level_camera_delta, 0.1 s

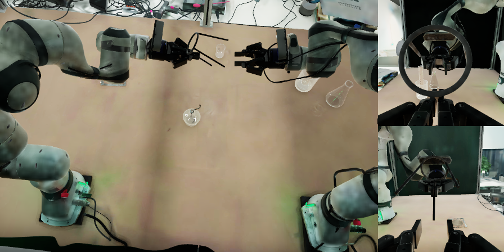R 198 858 684, -99 10 7, 8 1 100, 41. L 42 846 687, 99 13 -9, -8 -2 -100, 6. Camera 1211, 2 90 43, 100 -2 0

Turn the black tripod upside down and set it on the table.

R486501507501499505499 L502486509501498486494
